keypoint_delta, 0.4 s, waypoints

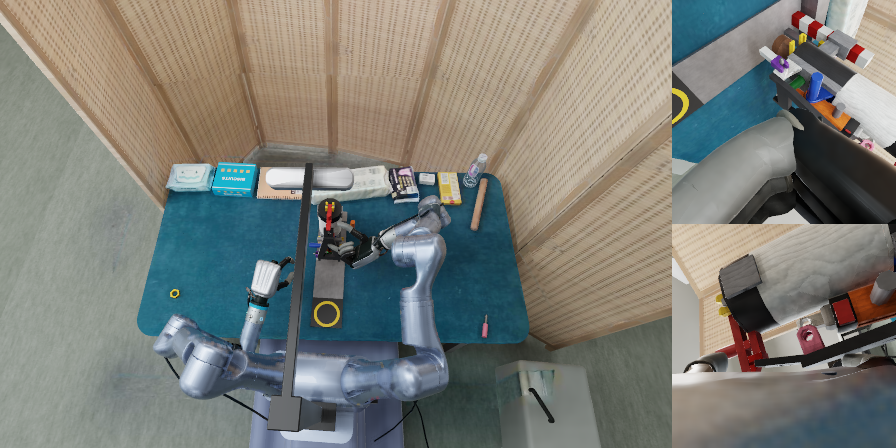R -1 1014 483, -81 -9 58, -30 91 -28, 89, tips -13 79 140, -20 154 147, -29 85 92, -45 83 82, -60 78 70. L -136 1105 413, 71 52 47, 6 -71 70, 29, tips -2 93 115, 16 118 144, 19 65 66, 34 65 59, 50 71 53. Camera 1322, 0 89 46, 100 0 0

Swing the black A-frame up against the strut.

R501499506501494501497504498t500500500i500500500l500500500 L500500500501495504500504496t500500500i500500500m500500500l500500500
